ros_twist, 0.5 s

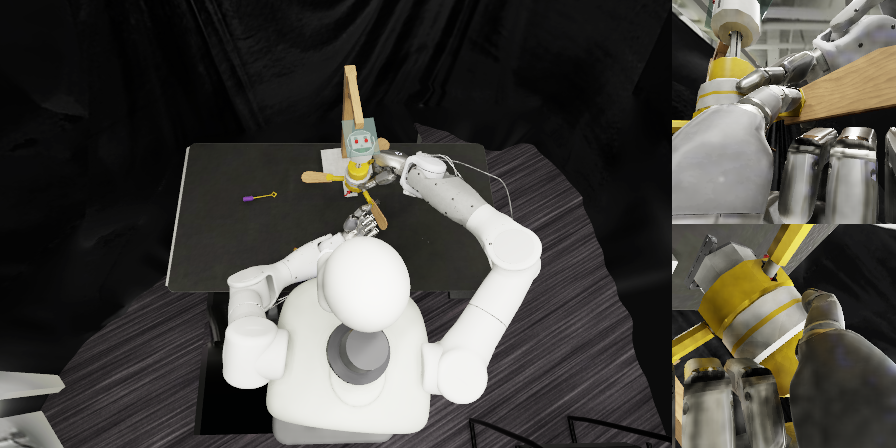R 544 6 261, -20 67 -72, -96 -26 2, 77, tips -52 -59 203, -50 -149 201, -17 -80 100, 3 -81 93, 21 -87 83. L 461 -39 236, 28 -25 93, 40 -84 -35, 5, tips -29 96 191, -30 109 193, -13 80 100, 8 81 93, 26 87 83. Camera 1 43 1275, 35 2 -94, 9 -100 1

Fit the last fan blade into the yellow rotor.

right_twist: {linear: {x: 0.000, y: 0.000, z: 0.000}, angular: {x: 0.00, y: 0.00, z: 0.00}}
right_gripper: {position: 0.033}
right_thumb: {thumb_x: 0.000, thumb_y: 0.000, thumb_z: 0.000}
right_index: {index_x: 0.000, index_y: 0.000, index_z: 0.000}
right_middle: {middle_x: 0.000, middle_y: 0.000, middle_z: 0.000}
right_ring: {ring_x: 0.000, ring_y: 0.000, ring_z: 0.000}
right_little: {little_x: 0.000, little_y: 0.000, little_z: 0.000}
left_twist: {linear: {x: 0.012, y: 0.007, z: -0.001}, angular: {x: 0.00, y: 0.00, z: 0.00}}
left_gripper: {position: 0.000}
left_thumb: {thumb_x: 0.000, thumb_y: 0.000, thumb_z: 0.000}
left_index: {index_x: 0.000, index_y: 0.000, index_z: 0.000}
left_middle: {middle_x: 0.000, middle_y: 0.000, middle_z: 0.000}
left_ring: {ring_x: 0.000, ring_y: 0.000, ring_z: 0.000}
left_little: {little_x: 0.000, little_y: 0.000, little_z: 0.000}
